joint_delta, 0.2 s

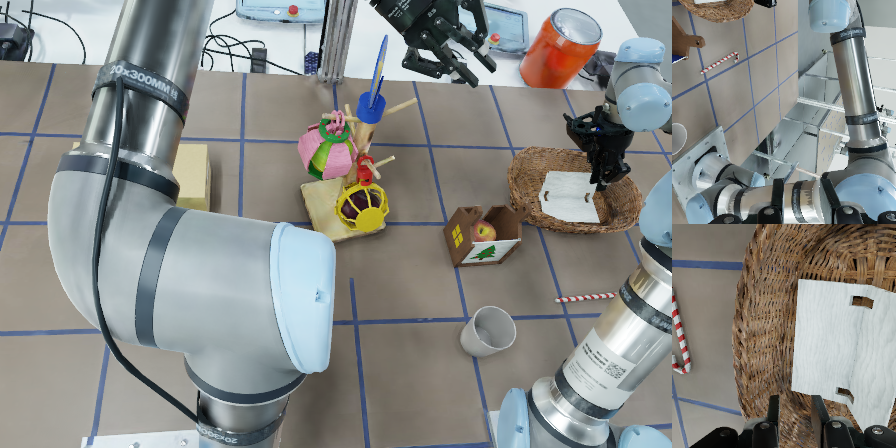R joints 67 -63 85 -102 -109 -114, 578 -569 146, -30 -23 -93, 95 1 -31, 25. L joints -102 -116 -47 -138 30 22, 491 -98 525, -44 -79 -42, 0 -47 88, 27. Camera 1 199 954, 49 -16 -86, -8 -99 14

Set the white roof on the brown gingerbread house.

R537633295625441556501 L500500500500500500499
